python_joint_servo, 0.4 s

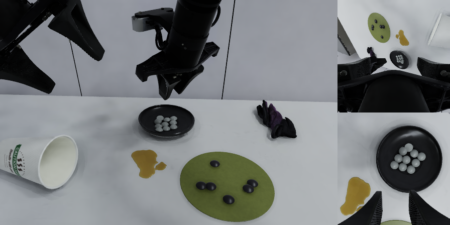R joints 33 125 -107 -4 53 -5, 448 -18 124, 32 21 -93, 63 -78 4, 27. L joints -11 96 -67 -43 53 22, 351 124 203, 20 -59 -78, 21 81 -55, 100. Camera 10 -10 337, 86 -1 -52, 0 -100 1
right.servo_j([0.575, 2.183, -1.865, -0.067, 0.918, -0.086])
right.gripper.move(0.027)
left.servo_j([-0.193, 1.668, -1.177, -0.757, 0.930, 0.376])
left.gripper.move(0.100)

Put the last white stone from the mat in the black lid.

finish()
